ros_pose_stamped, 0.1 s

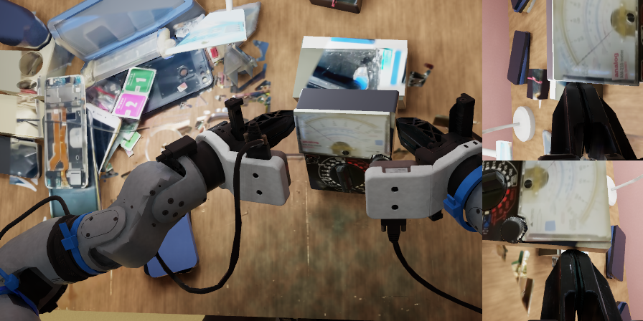R 294 -146 106, 59 59 -54, 70 -5 71, 0. L 304 -28 113, 56 -61 -55, -69 2 -72, 0. Camera 153 -194 712, 16 34 -93, 6 -94 -33
right_pose: {position: {x: 0.2943, y: -0.1459, z: 0.1061}, orientation: {x: 0.546, y: 0.688, z: 0.475, w: 0.054}}
right_gripper: {position: 0.0000}
left_pose: {position: {x: 0.3040, y: -0.0277, z: 0.1128}, orientation: {x: -0.520, y: 0.712, z: -0.469, w: 0.052}}
left_gripper: {position: 0.0000}

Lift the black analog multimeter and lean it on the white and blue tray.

right_pose: {position: {x: 0.3027, y: -0.1358, z: 0.1300}, orientation: {x: 0.467, y: 0.688, z: 0.540, w: 0.126}}
left_pose: {position: {x: 0.3074, y: -0.0359, z: 0.1349}, orientation: {x: -0.445, y: 0.704, z: -0.540, w: 0.118}}
